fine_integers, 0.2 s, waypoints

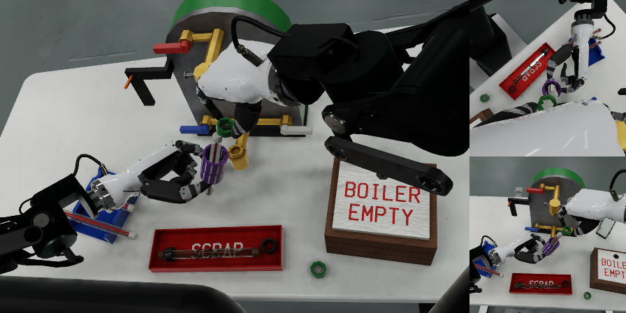R 354 -50 256, -19 46 -87, 67 71 23, 24, tips -42 126 187, -45 171 205, -49 122 152, -69 128 142, -89 134 133. L 355 6 126, -2 -99 -12, 100 -2 1, 13, tips 37 103 197, 40 153 209, 44 111 154, 66 116 149, 87 119 142. Camera 6 -209 714, 53 25 -81, 13 -97 -22
35383,-4992,25611,-9408,-25781,-5381,2411,-4179,12608,18750,-4516,17101,20503,-4924,12186,15151,-6888,12794,14155,-8864,13438,13251,35487,565,12568,13160,12770,-11625,1338,3743,10287,19698,4031,15265,20894,4364,11122,15446,6552,11554,14851,8685,11862,14210

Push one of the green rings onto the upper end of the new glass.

35469,-4426,25977,-9238,-25841,-5539,736,-4179,12602,18752,-4515,17106,20503,-4920,12186,15144,-6888,12794,14155,-8864,13438,13251,35477,550,12656,13175,12738,-11641,0,3743,10257,19704,4031,15266,20894,4363,11122,15446,6552,11554,14851,8685,11862,14210
